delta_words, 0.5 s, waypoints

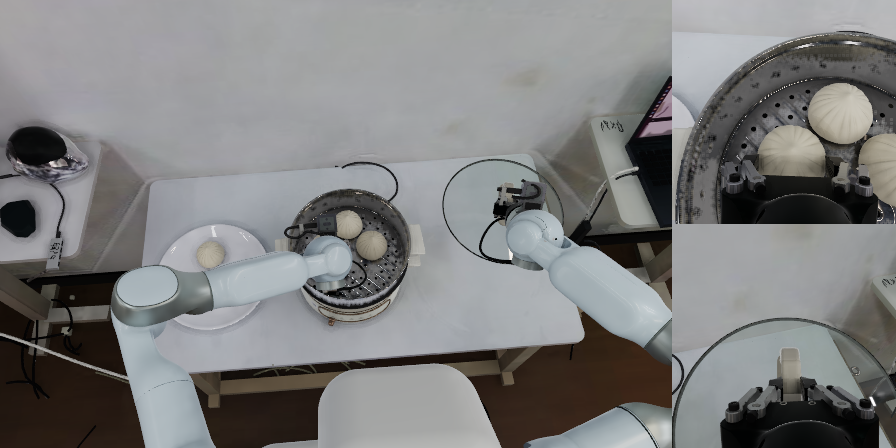R 374 1082 638, 12 71 70, 99 0 -17, 20. L -51 1232 591, -5 87 50, 99 0 10, 71. Camera 1390, -2 88 47, 100 2 0

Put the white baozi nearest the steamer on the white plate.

R right 0 tipaway 0 close 20 L right 1 up 55 away 1 close 8
